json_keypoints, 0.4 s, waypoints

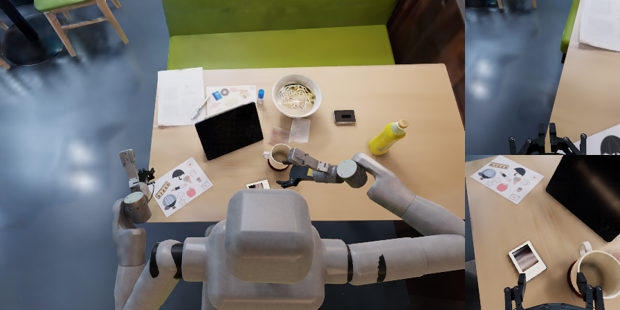R 310 -103 143, 23 70 -68, 95 -30 1, 70. L 328 425 83, 68 24 -69, 32 -95 -1, 7. Camera -23 58 1188, 36 2 -93, 1 -100 -2
{"right": {"points": [282.3, -186.3, 224.8, 267.1, -89.1, 142.8, 352.7, -116.0, 144.1]}, "left": {"points": [246.3, 396.4, 165.8, 332.3, 412.5, 82.5, 323.6, 437.7, 82.8]}}

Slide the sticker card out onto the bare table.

{"right": {"points": [279.9, -192.9, 225.3, 266.7, -93.7, 145.1, 351.8, -123.1, 145.3]}, "left": {"points": [273.9, 338.3, 117.6, 350.5, 372.9, 31.3, 340.1, 390.0, 31.3]}}
